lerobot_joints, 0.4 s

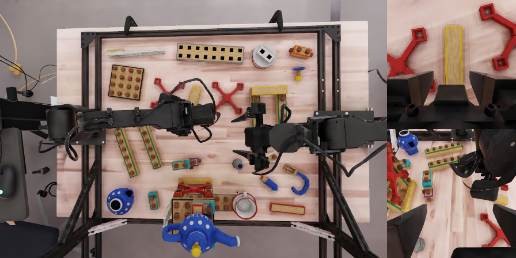R joints 4 73 57 -24 1 1, -23 -82 222, -4 76 -64, 100 4 -1, 80. L joints 5 114 82 -50 -17 116, 89 65 65, 31 -11 -94, -33 -94 0, 51. Camera -2 8 850, 0 5 -100, 0 -100 -5
{"right_j1.pos": 4.0, "right_j2.pos": 72.6, "right_j3.pos": 56.9, "right_j4.pos": -24.3, "right_j5.pos": 1.0, "right_j6.pos": 1.2, "right_grip.pos": 100, "left_j1.pos": 4.9, "left_j2.pos": 114.2, "left_j3.pos": 81.7, "left_j4.pos": -49.7, "left_j5.pos": -17.5, "left_j6.pos": 115.6, "left_grip.pos": 64}

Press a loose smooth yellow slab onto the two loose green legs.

{"right_j1.pos": 4.2, "right_j2.pos": 71.9, "right_j3.pos": 56.9, "right_j4.pos": -25.3, "right_j5.pos": 1.5, "right_j6.pos": 1.1, "right_grip.pos": 100, "left_j1.pos": 5.4, "left_j2.pos": 115.6, "left_j3.pos": 82.9, "left_j4.pos": -49.6, "left_j5.pos": -17.8, "left_j6.pos": 116.6, "left_grip.pos": 65}
